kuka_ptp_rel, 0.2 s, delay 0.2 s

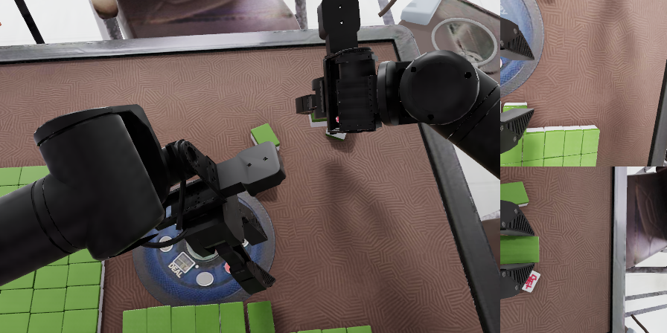R joints -68 -30 65 -77 -112 43 -59, 638 -125 95, 53 3 -85, 4 -100 -1, 35. L joints -70 36 -71 -112 42 75 -44, 379 -4 81, -11 -42 -90, -99 -8 15, 62. Camera 161 28 752, 49 -3 -87, -7 -100 0

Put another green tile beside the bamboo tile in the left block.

R: PTP_REL {A1 1.40, A2 -4.49, A3 -0.76, A4 -5.37, A5 -0.18, A6 0.52, A7 0.95}
R: GRIP(0.0)
L: PTP_REL {A1 -0.38, A2 -1.12, A3 -0.10, A4 5.15, A5 -1.58, A6 -4.01, A7 -1.13}
L: GRIP(62.8)
